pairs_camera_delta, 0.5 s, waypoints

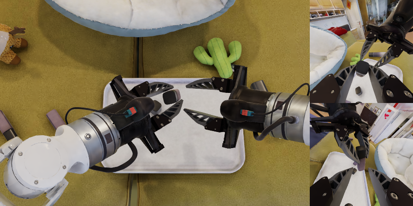R 74 -5 835, -81 -15 56, 13 -99 -8, 43. L 30 -11 821, 72 -36 59, 51 86 -10, 27. Camera 895, 0 -44 -90

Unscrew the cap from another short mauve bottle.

R: position x=+8 y=-6 z=-5 rotation rx=-1.1 ry=+1.4 rz=-12.3 grip=+2 | L: position x=+2 y=+6 z=+8 rotation rx=+1.0 ry=-0.6 rz=+3.2 grip=-15
